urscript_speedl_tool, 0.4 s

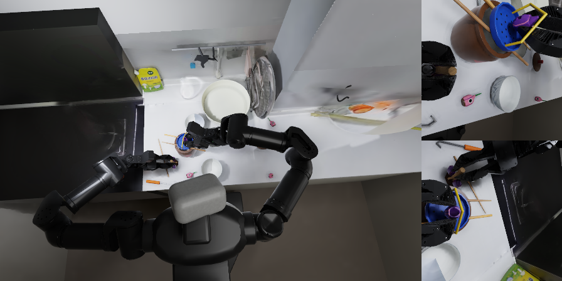R -136 1048 325, -67 72 19, 27 0 96, 22. L -211 1147 232, 76 64 13, 16 2 -99, 13. Camera 1219, -1 96 29, 100 1 0

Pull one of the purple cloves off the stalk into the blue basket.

speedl(in_tool([-0.010, 0.002, 0.036, -0.02, 0.00, 0.00]), a=5) # right
rq_move(162) # right
speedl(in_tool([-0.002, -0.009, -0.004, 1.22, 0.00, -1.03]), a=5) # left
rq_move(255) # left
